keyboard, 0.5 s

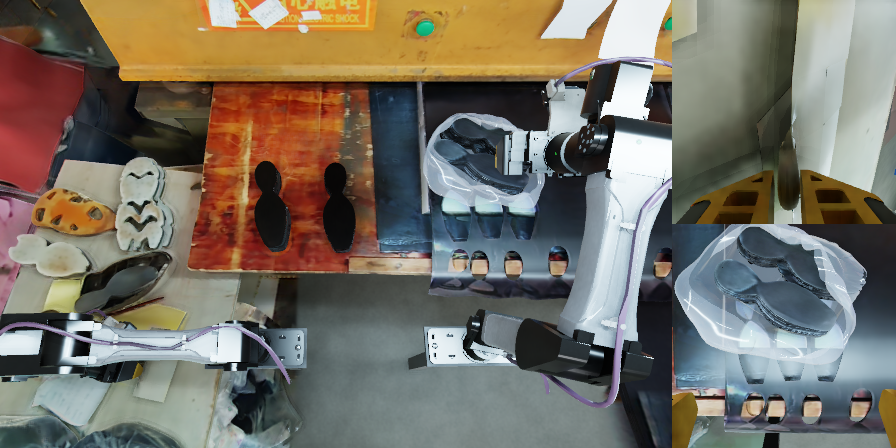R 319 618 350, 1 88 47, 100 -1 0, 93. L -483 1033 30, 63 77 -13, 75 -64 -15, 8. Camera 1064, -2 94 35, 100 2 0

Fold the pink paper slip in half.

L> x3
